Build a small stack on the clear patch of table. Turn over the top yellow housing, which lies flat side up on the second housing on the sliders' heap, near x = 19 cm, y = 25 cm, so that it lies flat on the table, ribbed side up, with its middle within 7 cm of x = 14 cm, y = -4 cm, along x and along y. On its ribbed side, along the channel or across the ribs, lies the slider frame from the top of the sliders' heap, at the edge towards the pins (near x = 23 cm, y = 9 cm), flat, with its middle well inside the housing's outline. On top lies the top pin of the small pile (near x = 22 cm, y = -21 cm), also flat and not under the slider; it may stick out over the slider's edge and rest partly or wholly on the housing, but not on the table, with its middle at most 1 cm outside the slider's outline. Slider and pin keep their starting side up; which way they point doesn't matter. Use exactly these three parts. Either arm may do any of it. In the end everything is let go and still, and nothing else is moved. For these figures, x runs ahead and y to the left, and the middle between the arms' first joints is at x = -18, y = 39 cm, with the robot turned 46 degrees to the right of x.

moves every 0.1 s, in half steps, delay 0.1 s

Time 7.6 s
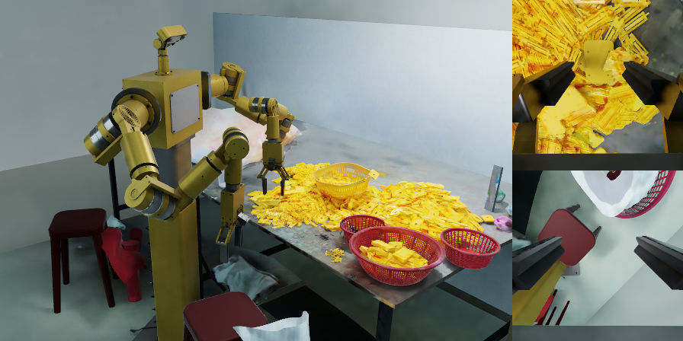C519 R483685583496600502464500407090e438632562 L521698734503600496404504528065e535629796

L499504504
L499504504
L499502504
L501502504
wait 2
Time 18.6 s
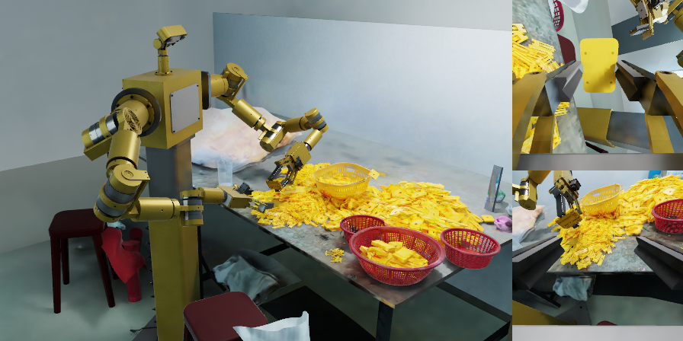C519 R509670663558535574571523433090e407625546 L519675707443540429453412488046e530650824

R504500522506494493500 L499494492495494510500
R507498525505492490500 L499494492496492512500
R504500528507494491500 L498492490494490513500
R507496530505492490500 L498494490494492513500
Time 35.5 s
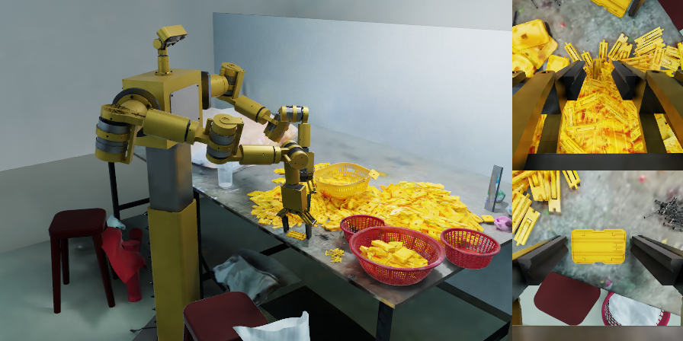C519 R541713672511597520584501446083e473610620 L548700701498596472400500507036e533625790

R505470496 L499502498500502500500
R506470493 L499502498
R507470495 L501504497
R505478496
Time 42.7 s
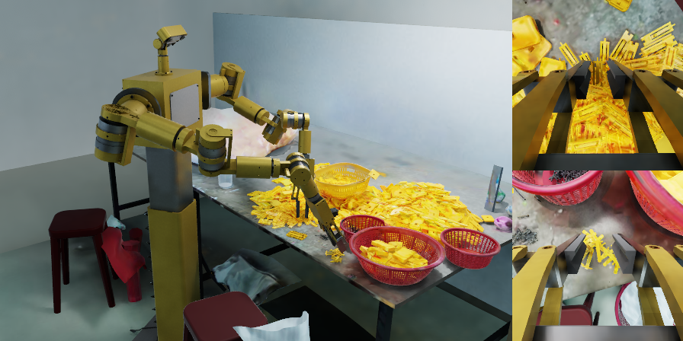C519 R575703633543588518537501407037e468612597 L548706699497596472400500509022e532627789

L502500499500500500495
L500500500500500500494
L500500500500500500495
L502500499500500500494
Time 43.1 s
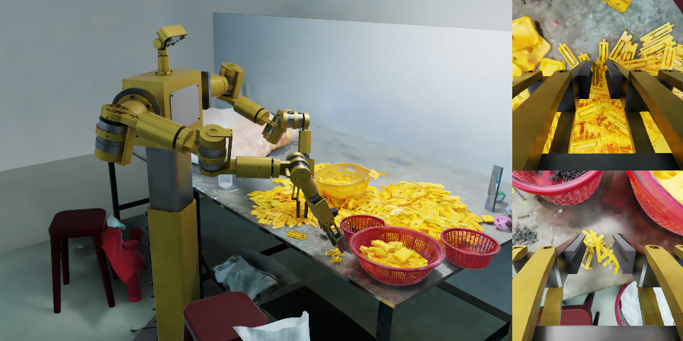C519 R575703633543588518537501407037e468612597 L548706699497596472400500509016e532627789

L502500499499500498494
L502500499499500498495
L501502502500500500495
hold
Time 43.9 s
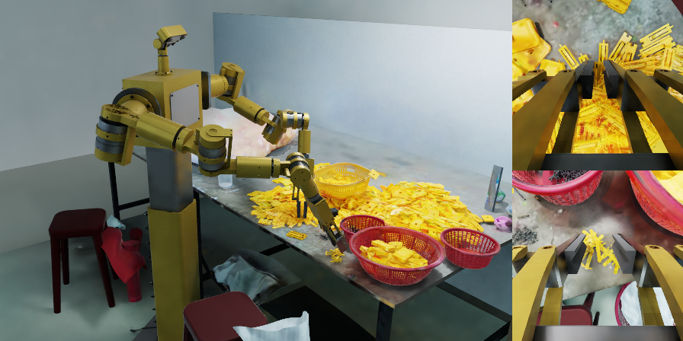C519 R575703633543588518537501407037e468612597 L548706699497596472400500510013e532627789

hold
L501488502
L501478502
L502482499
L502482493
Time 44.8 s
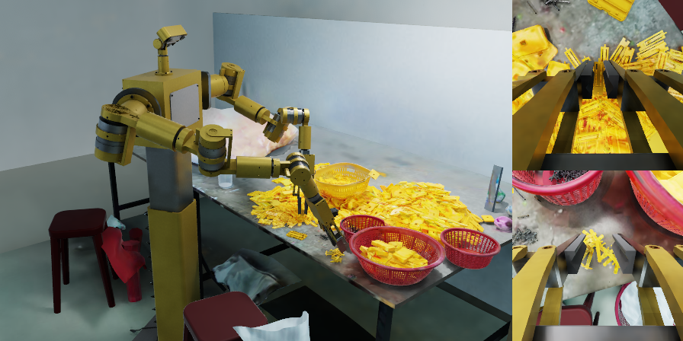C519 R575703633543588518537501407037e468612597 L548701697498596471400501508013e532625788

L492498473492500501500
L491500476494500500500
L491500476494500500500
L492502477494500500500
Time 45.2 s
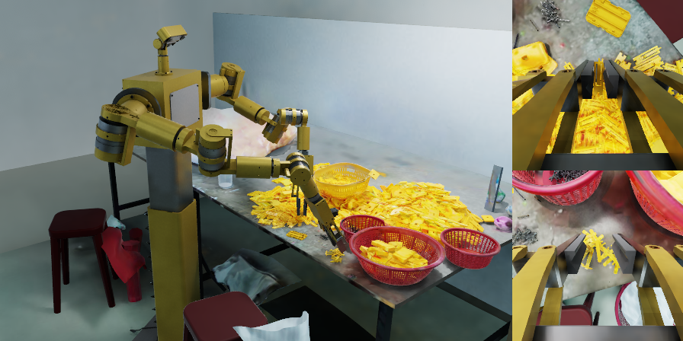C519 R575703633543588518537501407037e468612597 L546701692498594465400501509013e531626788

L491502480494498500500
L491502482494498502500
L495502485
L496500484496500501500
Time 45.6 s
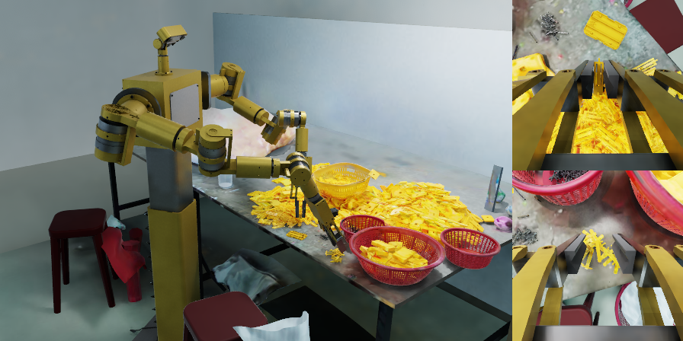C519 R575703633543588518537501407037e468612597 L545701688498592462400500507013e531628788

L495498485
L494500489496500499500
L495500487
L498502494
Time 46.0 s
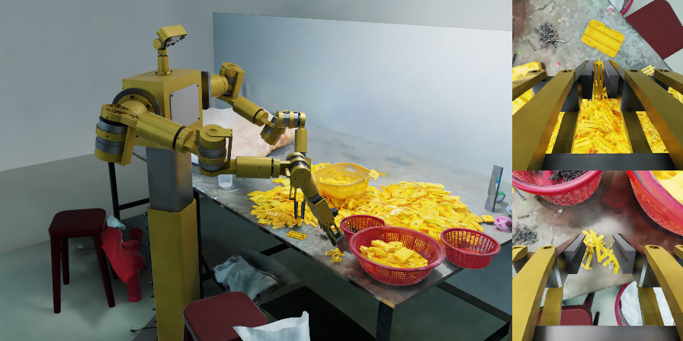C519 R575703633543588518537501407037e468612597 L543701685497591459400501508013e530628787

L498502494
L497500491498500501500
L497500491496500501500
L497500492
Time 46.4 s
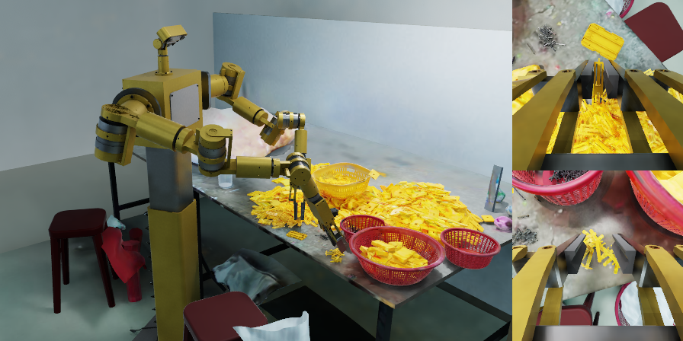C519 R575703633543588518537501407037e468612597 L543701683497591458400500508013e529629787

L498500494
L498500494497500499500
L498500494
L497502497
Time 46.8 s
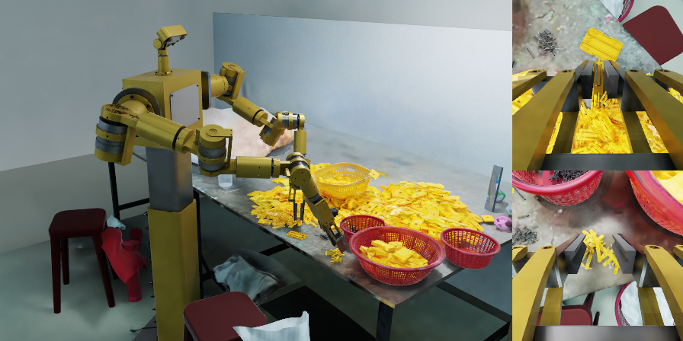C519 R575703633543588518537501407037e468612597 L542701682497590457400501508013e529629787

L499500496
L498500494498500501500
L498500494
L499500496
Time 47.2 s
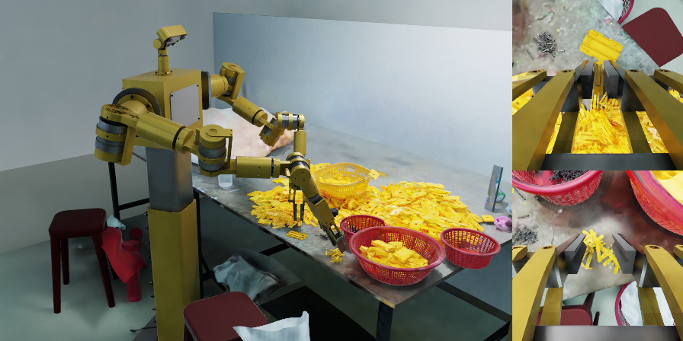C519 R575703633543588518537501407037e468612597 L542701681497590456400500508013e529630787

L498500494
L498498494498498501500
L498498494
L499500496
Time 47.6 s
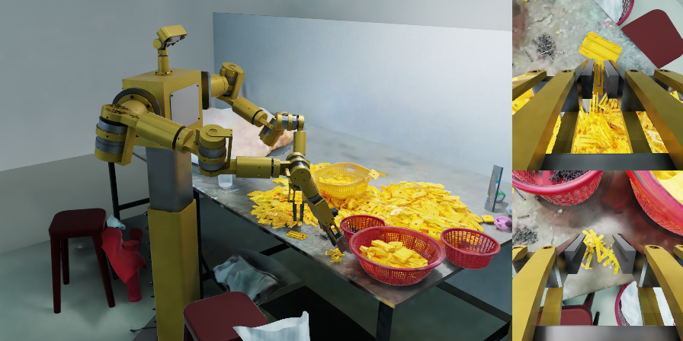C519 R575703633543588518537501407037e468612597 L542701680497589455400500507013e529630787

L499502496498500501500
hold
hold
hold
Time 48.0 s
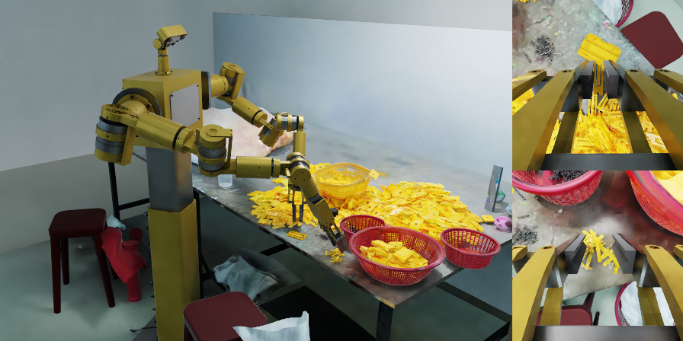C519 R575703633543588518537501407037e468612597 L541701680497589455400500507013e528630786

hold
L498502488
L497504475
L496504472
L495502474
L495500485
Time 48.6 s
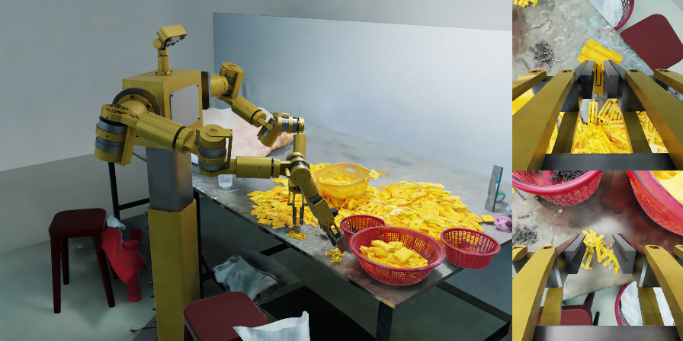C519 R575703633543588518537501407037e468612597 L541703675497589455400500507013e526629783

L495502487
L498504482
L497502480
L496502484
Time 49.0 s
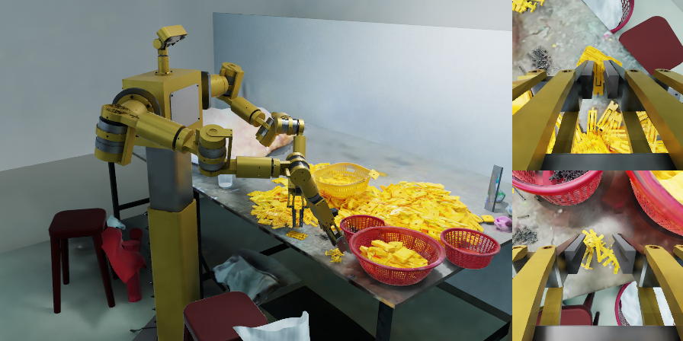C519 R575703633543588518537501407037e468612597 L541703672497589455400500507013e524627779

L496502484
L497502486e498482488
L497500486e501482491
L503502490
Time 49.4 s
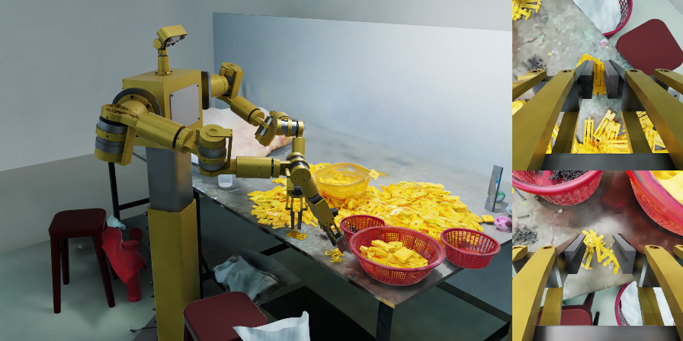C519 R575703633543588518537501407037e468612597 L540704669496589454400499507013e523625776

L500500494
L498502494
L501506496
L499508496
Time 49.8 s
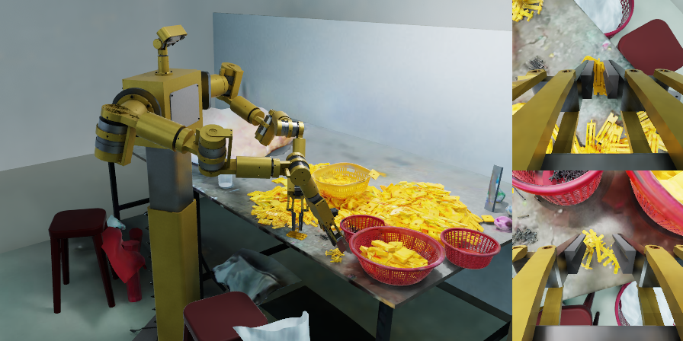C519 R575703633543588518537501407037e468612597 L540704668497589454400500507013e522623775

L499506496
L499506496
L499504496e504490501
L497504499e506490500
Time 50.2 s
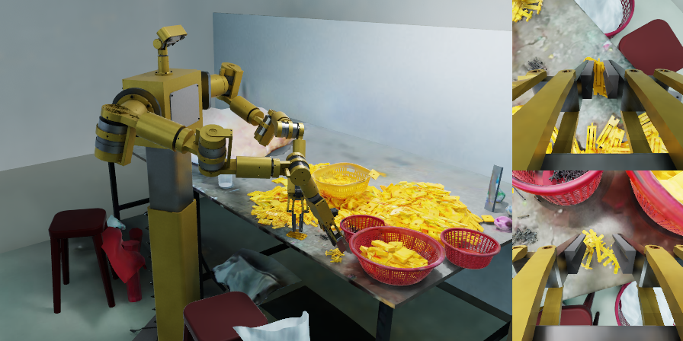C519 R575703633543588518537501407037e468612597 L538706667496589454400499507013e521623774

L505502502
L504504501
L502504499
L499504498
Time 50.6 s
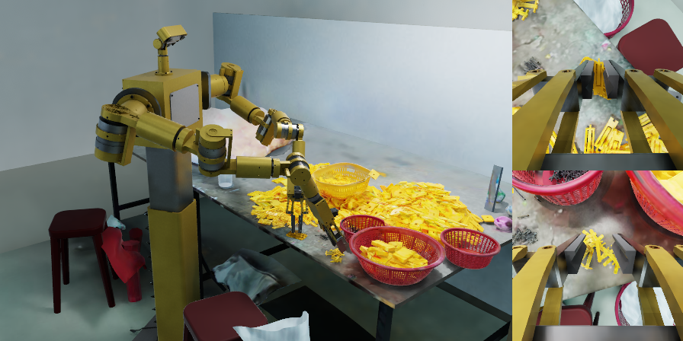C519 R575703633543588518537501407037e468612597 L540707667497589455400500507013e521622774

L499506498
L498506501
L498504501e508494504
L500506500e507492502
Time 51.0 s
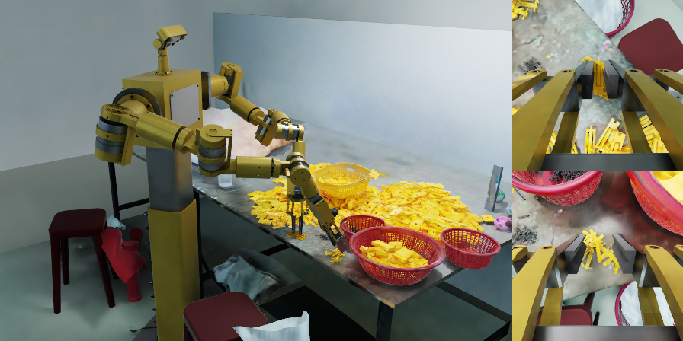C519 R575703633543588518537501407037e468612597 L539708666496589454400499507013e521622774

L508506504
hold
L500502500500500500514
L500500500499500498514
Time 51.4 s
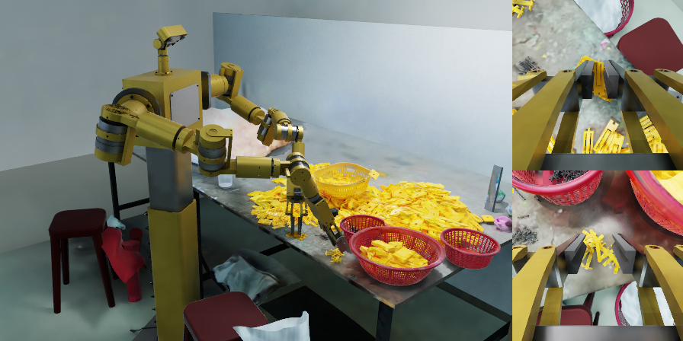C519 R575703633543588518537501407037e468612597 L539708667496589454400500507016e522622774

L500500500500500500510
hold
hold
hold
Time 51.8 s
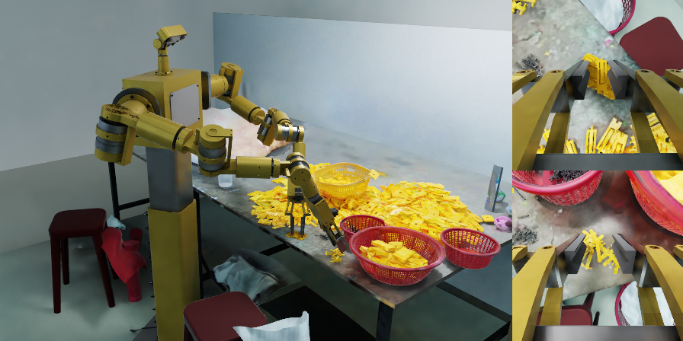C519 R575703633543588518537501407037e468612597 L540709667497589455400500507025e522622774

hold
hold
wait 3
R500504500501498502488 L499488504
R498506501499496503488 L500478506
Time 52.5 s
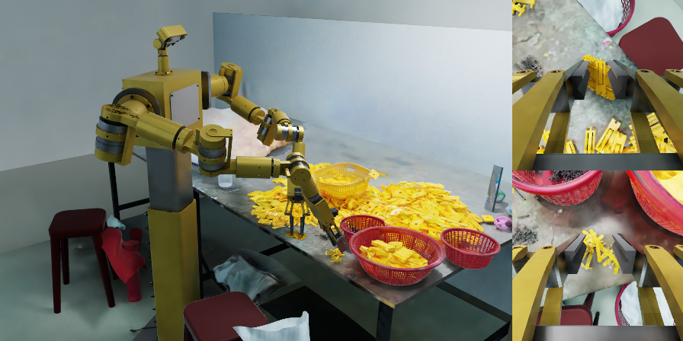C519 R575704632543589518537501407033e469612597 L539708667496589455400500507025e523621775

R496508501499496503492 L505474509
R497508503499494503500 L505472509
R497506503 L504478516
R499502504 L504484524
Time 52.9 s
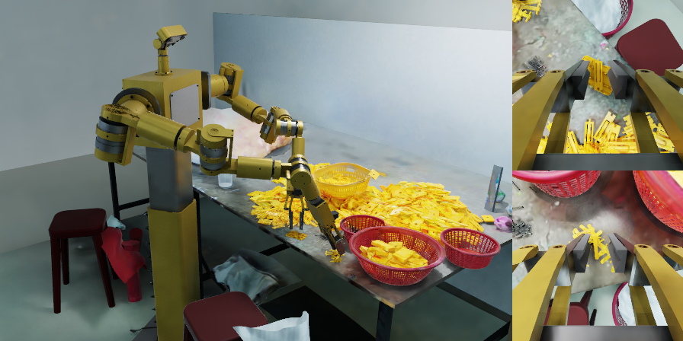C519 R574706632541589519540501408025e469612599 L539702669496589455400500507025e526620778

R500504500 L506488528
L508488527
R499502503 L505490526
R501504502 L506488528
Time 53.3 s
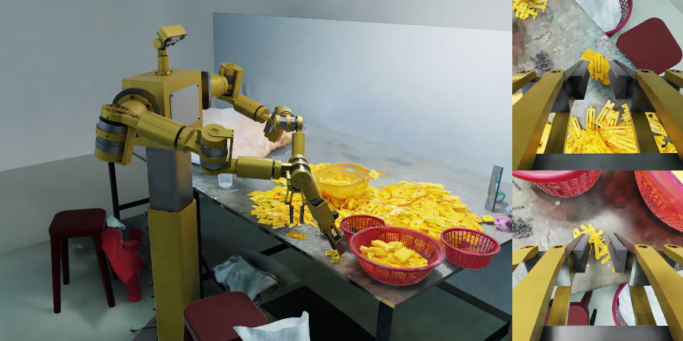C519 R574706632541589519540501409025e469612600 L540699674497589454400500507025e530621783

R500504500 L503488526
L504492518
R500502500 L504494518
R500504500 L503492525
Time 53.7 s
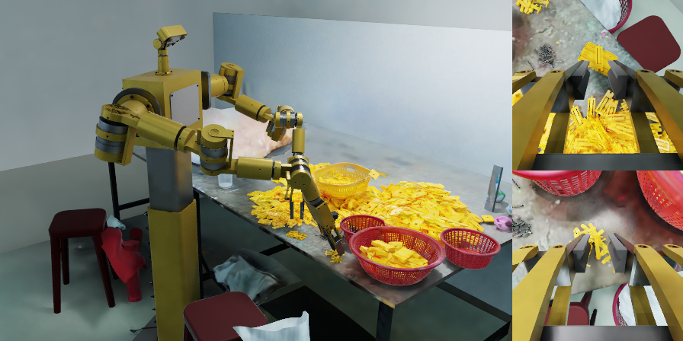C519 R574707632541589519540501409025e469612600 L540697679497589454400500508025e534621788

R500504500 L506490528
R498504501 L506490528
R498504501 L504490528
R500504500 L504492528
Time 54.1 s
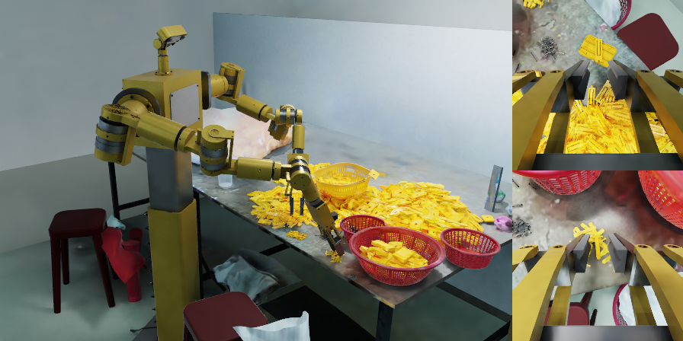C519 R574707632541589519541501409025e469612600 L541695684497589454400500507025e536622793

L505492526
R500504500 L504492522
L505492519
R501502502 L505494519
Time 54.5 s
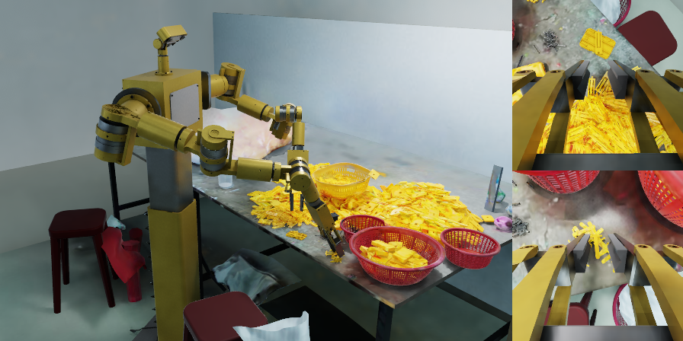C519 R574708632541590519540501408025e469613600 L541693689497589454400500508025e538622798

R501502502 L503494520
R499502503 L502494518
R500502500 L504496516
R500504500 L503496514
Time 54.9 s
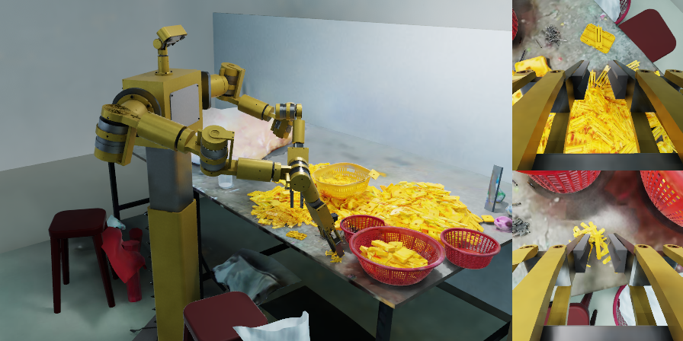C519 R574708632541589519540501409025e469613600 L542692692497589454400500508025e540623801

L502496512
L502496510
L502496510
L502498510
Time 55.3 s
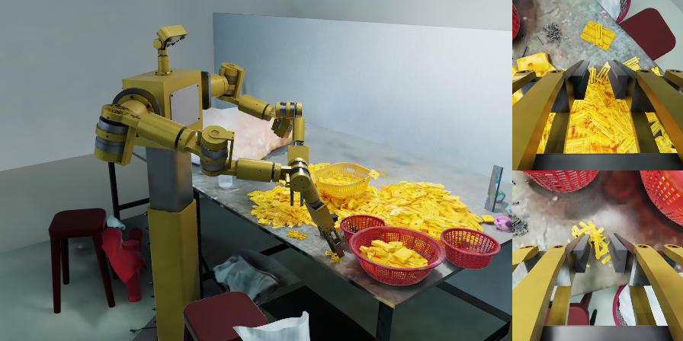C519 R574709632541589519540501409025e469613600 L542691695497589454400500507025e541623803

R500502500 L501498508
L503498508
L503498508
L502498506
